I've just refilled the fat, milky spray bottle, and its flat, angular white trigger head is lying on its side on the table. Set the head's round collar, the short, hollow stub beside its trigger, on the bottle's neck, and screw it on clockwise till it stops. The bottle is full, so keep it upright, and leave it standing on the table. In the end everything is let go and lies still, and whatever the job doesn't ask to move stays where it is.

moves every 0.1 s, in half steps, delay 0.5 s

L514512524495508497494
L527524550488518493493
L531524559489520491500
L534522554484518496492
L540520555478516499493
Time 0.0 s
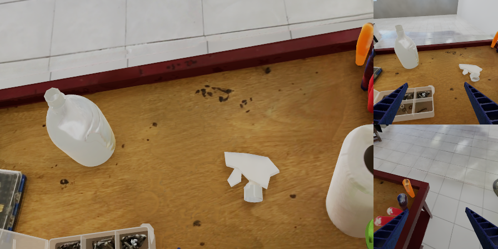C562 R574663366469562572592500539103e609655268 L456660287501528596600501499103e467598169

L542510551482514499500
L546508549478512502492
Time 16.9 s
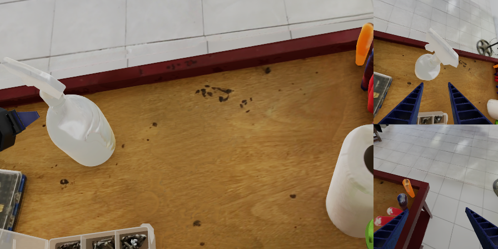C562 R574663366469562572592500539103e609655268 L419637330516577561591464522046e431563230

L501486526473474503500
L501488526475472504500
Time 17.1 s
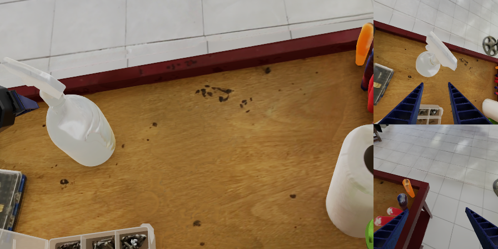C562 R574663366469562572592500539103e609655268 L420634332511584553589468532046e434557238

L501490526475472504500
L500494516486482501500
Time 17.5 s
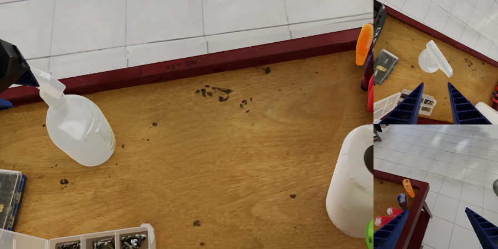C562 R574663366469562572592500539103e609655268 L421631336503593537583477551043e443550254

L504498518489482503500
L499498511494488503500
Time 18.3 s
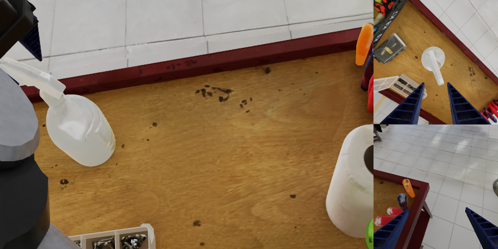C562 R574663366469562572592500539103e609655268 L422629343493598518566491575043e454553275

L498500503
hold
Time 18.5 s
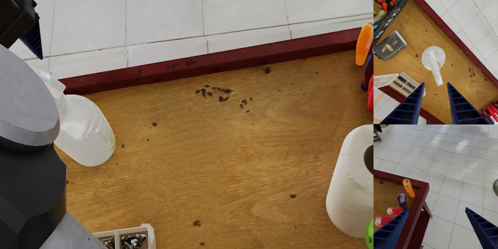C562 R574663366469562572592500539103e609655268 L422630343493599515563493578043e455555277

hold
hold
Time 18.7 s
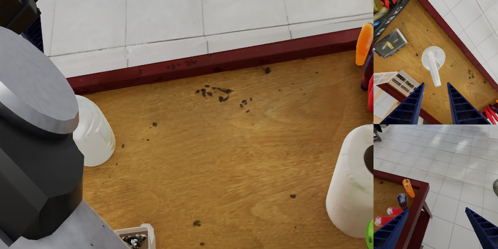C562 R574663366469562572592500539103e609655268 L422630345492599512558495581043e457559281

L496518503
L494532503
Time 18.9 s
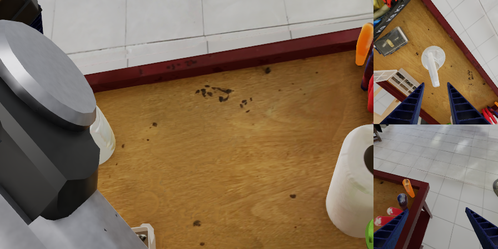C562 R574663366469562572592500539103e609655268 L422630345491599512557495582043e457559282

L494534503
L496526503
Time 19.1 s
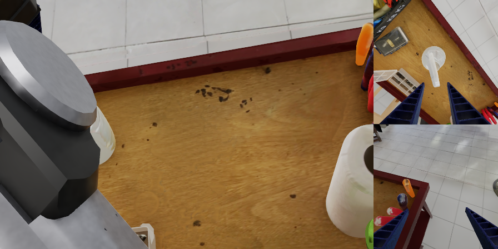C562 R574663366469562572592500539103e609655268 L422630345491599512557495582043e457560282

L496520503
L499512502
L501510503500502500488
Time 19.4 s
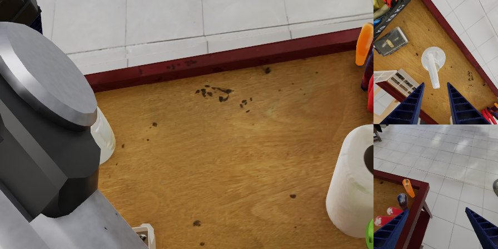C562 R574663366469562572592500539103e609655268 L421633345491599512557495582043e457561282

L501512503500502500488
L499512502500500500493
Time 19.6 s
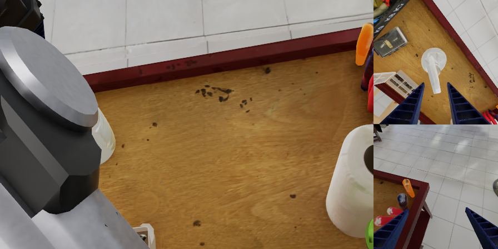C562 R574663366469562572592500539103e609655268 L421636345491599511557495582043e457562283

L499510502
L499512502
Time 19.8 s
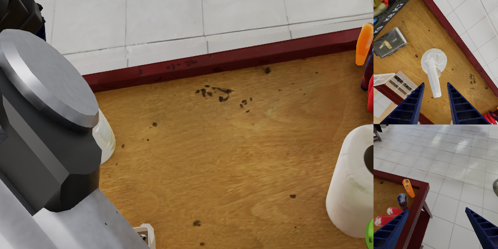C562 R574663366469562572592500539103e609655268 L420637346491599511557495582040e456563283

L499512502
L499508502
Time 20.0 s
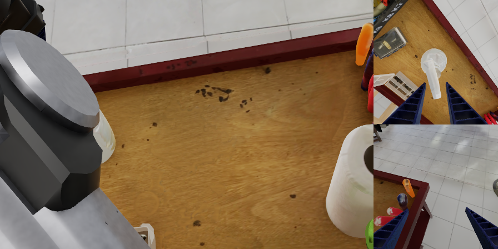C562 R574663366469562572592500539103e609655268 L420638346491599511557495582032e456564283

L502504501497544505494
L502500501492588509494
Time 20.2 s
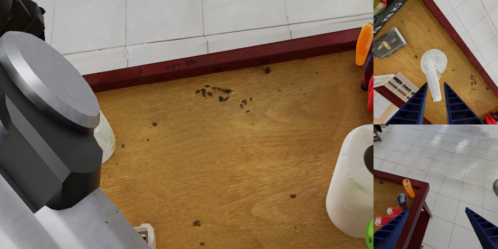C562 R574663366469562572592500539103e609655268 L420639346492599511557495582031e456564283

L502500501491600511500
L499500502493600512500
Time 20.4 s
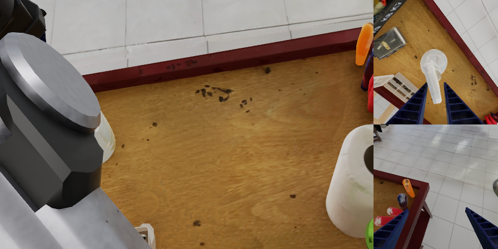C562 R574663366469562572592500539103e609655268 L420640346491599512557495582031e456565283

L502500501493600512500
L502500501491600511500
